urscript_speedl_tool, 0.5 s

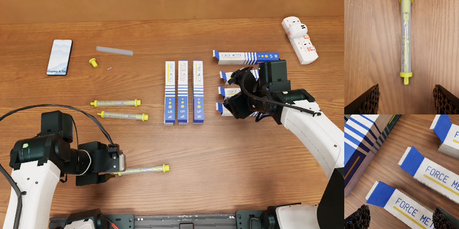R 187 708 298, -34 86 38, 83 8 55, 59. L -179 672 89, 41 91 4, 8 0 -100, 50. Camera 801, -1 94 34, 100 1 0

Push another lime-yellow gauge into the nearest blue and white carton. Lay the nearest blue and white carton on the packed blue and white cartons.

speedl(in_tool([-0.069, 0.075, -0.056, 0.35, -0.11, -0.60]), a=5) # right
rq_move(99) # right
speedl(in_tool([0.000, 0.000, 0.000, 0.00, 0.00, 0.00]), a=5) # left
rq_move(124) # left
